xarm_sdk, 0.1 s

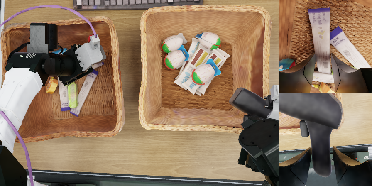R 205 -192 236, 40 -3 -92, -7 -100 0, 40. L 377 268 22, 12 -34 -93, -91 -41 3, 30. Camera 286 -11 855, 3 11 -99, 2 -99 -11
right.set_servo_cartesian([205.4, -191.6, 236.0, -179.7, -23.5, -4.4])
right.set_gripper_position(411)
left.set_servo_cartesian([377.1, 267.9, 21.5, 177.9, -21.2, -64.8])
left.set_gripper_position(307)

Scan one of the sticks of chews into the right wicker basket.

right.set_servo_cartesian([205.7, -191.4, 235.8, -179.7, -23.4, -4.4])
right.set_gripper_position(0)
left.set_servo_cartesian([389.2, 241.3, 45.1, 177.9, -33.0, -65.3])
left.set_gripper_position(261)
